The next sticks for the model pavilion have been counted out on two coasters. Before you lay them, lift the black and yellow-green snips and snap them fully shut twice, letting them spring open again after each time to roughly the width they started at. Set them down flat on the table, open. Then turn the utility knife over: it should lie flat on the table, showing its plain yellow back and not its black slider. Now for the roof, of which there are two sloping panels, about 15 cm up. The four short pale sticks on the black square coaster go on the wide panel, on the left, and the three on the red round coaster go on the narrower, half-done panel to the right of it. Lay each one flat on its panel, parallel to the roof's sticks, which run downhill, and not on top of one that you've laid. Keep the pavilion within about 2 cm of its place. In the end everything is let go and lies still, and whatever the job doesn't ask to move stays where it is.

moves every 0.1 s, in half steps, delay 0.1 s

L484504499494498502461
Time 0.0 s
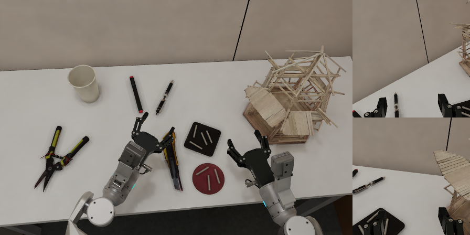C562 R547688336469510594595497532072e590680195 L492680344548500588587517453072e421678213

L468506498488494501461
L426512494474488503473
L394520490464482504491
L370518489458478508500
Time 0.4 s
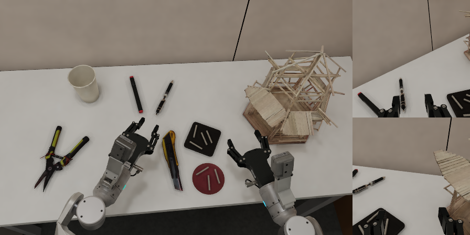C562 R547688336469510594595497532072e590680195 L482683343542514590589512456035e417677211

L367520487454478508500
L362516489456478508500
L362518489456476508500
L364524491458476508500
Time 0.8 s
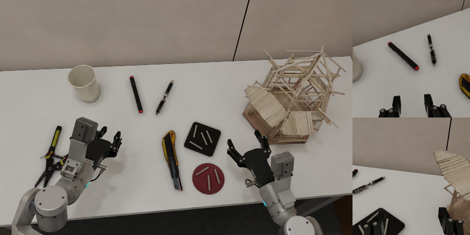C562 R547688336469510594595497532072e590680195 L456690340527547584595503468034e410673209

L368526495460478508500
L370544495464480506500
L372550495466482506500e460466528
L388556492470484504500e457462526
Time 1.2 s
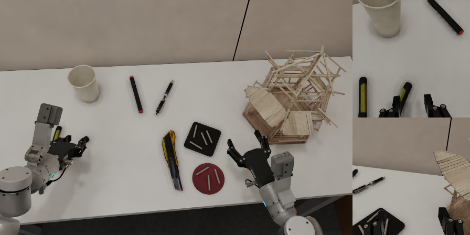C562 R547688336469510594595497532072e590680195 L430698337514570570598499481034e406670214

L400548497476486507500
L436538495482492503500
L460522498488496501500
L482510499
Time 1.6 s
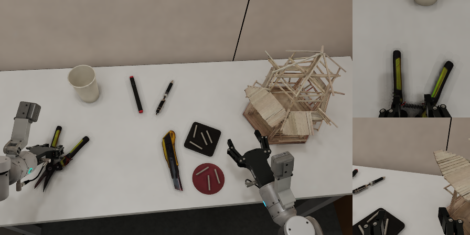C562 R547688336469510594595497532072e590680195 L414707336507581558599500489034e400665218

L492504500e488490501
Le490492499
hold
hold
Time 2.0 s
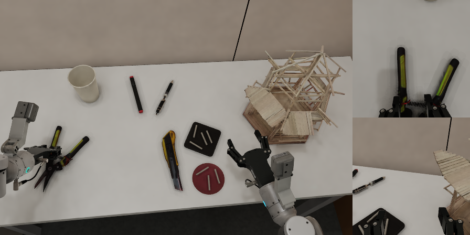C562 R547688336469510594595497532072e590680195 L412708336506582557599500489034e398663219

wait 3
L489504519
L476510537
L480526539
L492542534e494484528
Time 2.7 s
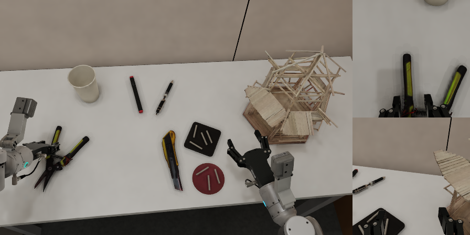C562 R547688336469510594595497532072e590680195 L409709340506582557599500489034e397661222

L505540520e495486520
L497526512
L498512506500500500466
L502506502500500500466
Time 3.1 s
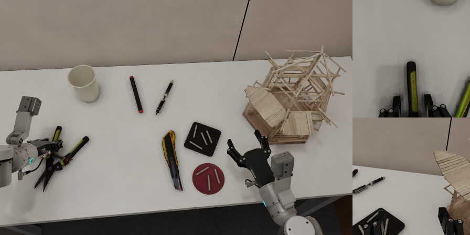C562 R547688336469510594595497532072e590680195 L409716344506582557599500490028e397659226

L504502500500500500478
L502502500500500500487
L502502500500500500487
L502502500500500500487
R484500495500496500460 L502484500
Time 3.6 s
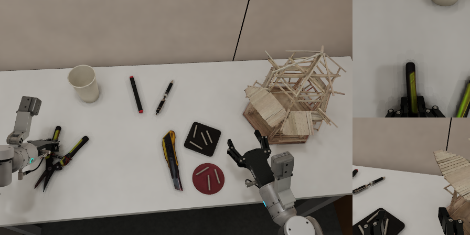C562 R547688336469510594595497532072e590680195 L409716345506582557599500490013e397659226

R468502490500492502460 L502468500
R427502478502480504460 L520442493502504500490
R396502468504472504460 L535426486504508500490
R376506461504466504470 L566432467504514498490e477484481
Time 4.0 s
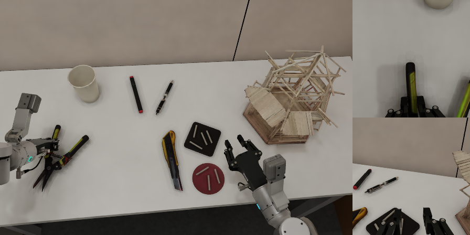C562 R537688332460508591591498541022e589680195 L412709343507582556599500488013e396658225

R368506459504464504486 L583444454502518500490e475484477
R366506459504464506500 L591452447500522502490
R366504459504464506500 L597450447500522500490
R366506459502464504500 L587452453502518500490
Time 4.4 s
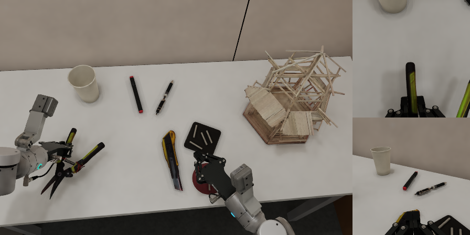C562 R511689324438504578578499562000e586681199 L428699334514582555597499476013e393656222

R366504459504464504500 L574458458502518502490
R368504461504464506500 L550472471502512502490e478472501
R370506463504464506500 L531478484502508502490
R384502488502476502500 L512486493
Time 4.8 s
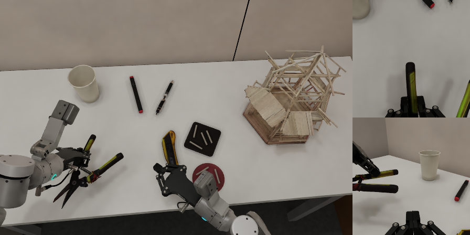C562 R484690315420499560560500580000e580683208 L441692326520582554594499467014e390653221

R399500513502486500500 L506492498
R424496530500494502500 L502494502e478464503
R444498537 L502494502e472454504
R466500534e483488547 L492496502
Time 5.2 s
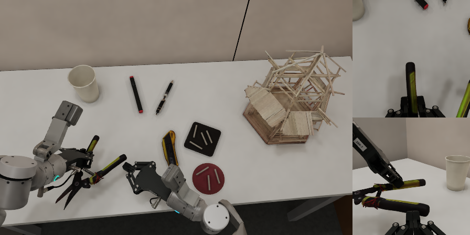C562 R466690318415498552552501585000e570683218 L443691326521582553594499465014e388650222

R481500527e498488544
R491500516 L506500498
R496500506 L504500498e486474501
Le486474501
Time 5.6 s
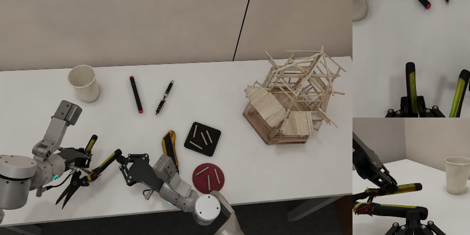C562 R463690322415498552552501585000e568681224 L443691326520582554594500465014e387648222

L496498502
hold
hold
R491500512
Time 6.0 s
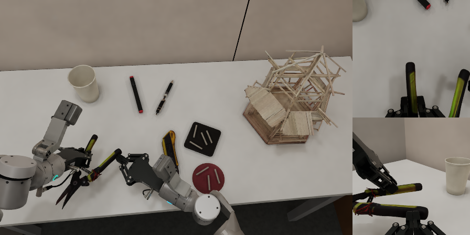C562 R463690322415498552552501585000e567681225 L443691326520582554594500465014e386645223

R483500523
R470500530
R464500534e477480551
R470500528e485480547
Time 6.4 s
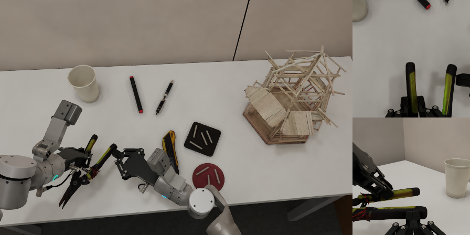C562 R459690327415498552552502585000e564680229 L443691326520582554594500465014e385645223

R477500519
R488500507
R496500502
hold
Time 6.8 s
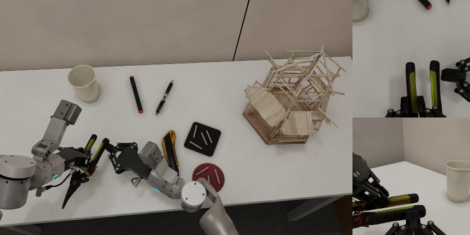C562 R455690330415498552552501585000e562677234 L442691326519582554594500466014e385645223

hold
R513500489
R527500477502500500500
R545500452
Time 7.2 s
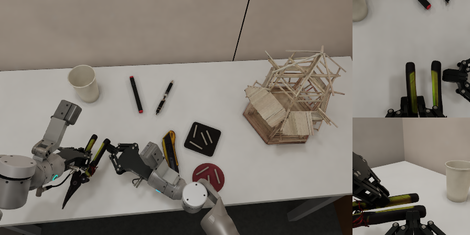C562 R456690329415498552552501585000e564678233 L442691326520582554594500465014e385645223

R551500437e575514452
R541502438e564510457
R525502445
R512500471
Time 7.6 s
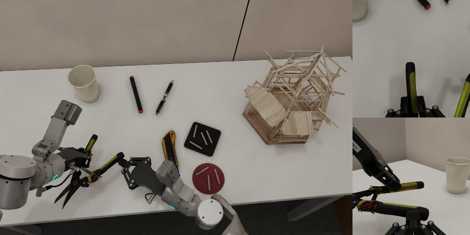C562 R465690319415498552552500585000e574680226 L443691326520582554594500465014e385645223

R502502492
R486500531
R471500559
R458494568
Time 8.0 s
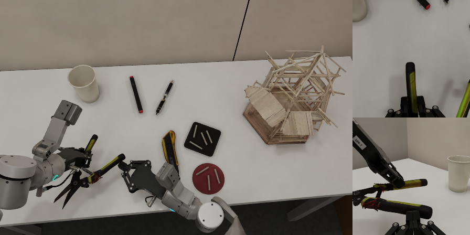C562 R463691320414498552552500586000e573680226 L443691326520582554594500465014e385645223

R452496566
R464496544
R479496527e484482535
R491498512e501488522
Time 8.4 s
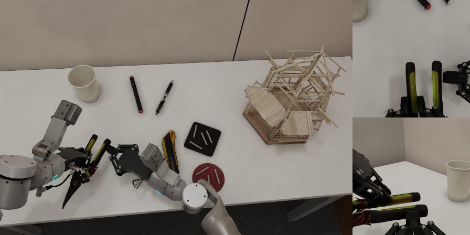C562 R455690330415498552552501585000e564677235 L442691326520582554594500465014e385645223

R498498504
L506500496
L506500496
L504500496
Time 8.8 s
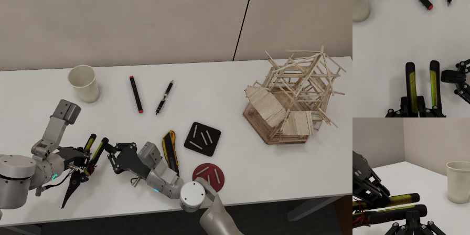C562 R454690330414498552552500586000e564676237 L442691326519582554594501466014e385645223

L504500496
R502498502 L504500496
R502500502 L504500498
R502500502 L504500498
R502500502 L504500498
R502500502 L504500498
R502500502 L504500498
L504500498
L504500498
R514500493 L504500498
R527500481 L504500498
R538500464 Le488476501
R543500452 L492500504e486468503
R541500444498500500500e562510459 L488498505
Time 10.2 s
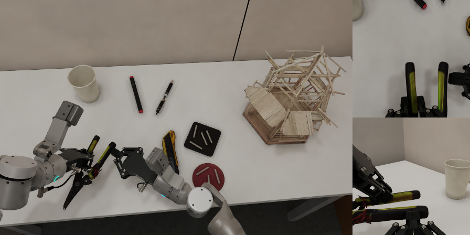C562 R460690326415498552552500585000e570677233 L444691325521582553594499465014e385643223

R539500442498502498500e560508457 L496500504
R544506466485514489540 L486508507500496500490
R549510491473528481540 L471516514500494500490e488472501
R555502513465538476540 L440532533500488500490e488472501
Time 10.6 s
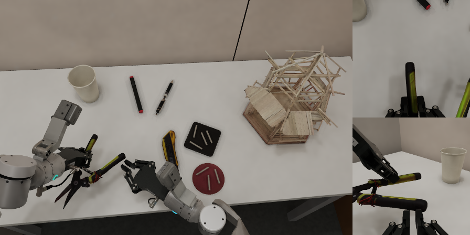C562 R469692318419508559559503581018e580679225 L442692326520582554594499466014e384642223

R559504523459542474528 L415542546502482502490
R560508531459544474515 L395554554500478502490
R560514533459544474507 L393558556500478500490
R564532536457546474500 L393560558500476500490
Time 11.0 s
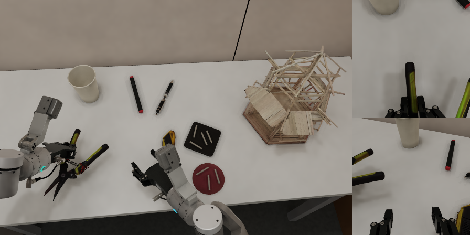C562 R482696324446542573582509556055e576681221 L426701335514582556597500477014e384640225

R566542538457546474500 L397556557500478500490
R558548535463540478500 L434550538500486500490
R550544533467534480500e426482534 L463544522502492500490
R537534522477524487500e460482536 L489530509
